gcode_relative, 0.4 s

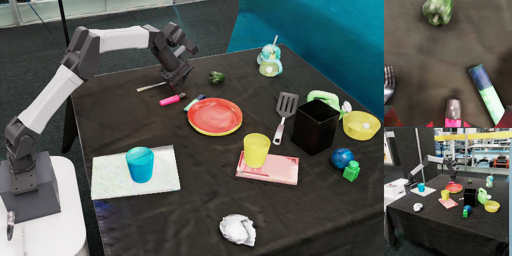R 539 207 45, 50 11 -86, 21 -98 0, 44. Camera 175 -959 805, 27 74 -61, 94 -34 0

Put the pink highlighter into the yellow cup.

G91 G1 X7.9 Y0.9 Z-12.1 A0.2 B0.0 C-0.8 S44.0
